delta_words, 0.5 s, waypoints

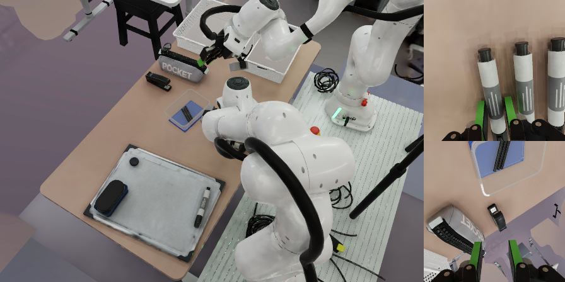R -26 947 937, -59 81 5, -66 -44 -61, 36. L 79 1135 695, 1 100 -1, 31 0 95, 26. Camera 1151, 0 85 53, 100 0 0

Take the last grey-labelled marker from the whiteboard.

R right 0 tipaway 0 L left 6 up 52 near 14 cw 3 open 1
